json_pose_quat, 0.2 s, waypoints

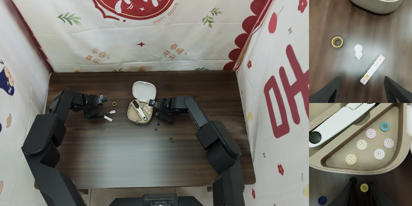R 544 -10 13, 9 54 -84, 99 -17 0, 24. L 547 260 58, 9 -50 -86, -98 -18 0, 59. Camera 56 24 1254, 40 -2 -91, -2 -100 1
{"right": {"position": [0.544, -0.010, 0.013], "rotation": [0.182, -0.732, -0.620, -0.218], "gripper": 0.024}, "left": {"position": [0.547, 0.260, 0.058], "rotation": [0.168, 0.743, -0.616, 0.201], "gripper": 0.059}}

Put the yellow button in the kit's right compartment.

{"right": {"position": [0.547, -0.014, 0.014], "rotation": [0.183, -0.731, -0.620, -0.219], "gripper": 0.025}, "left": {"gripper": 0.060}}
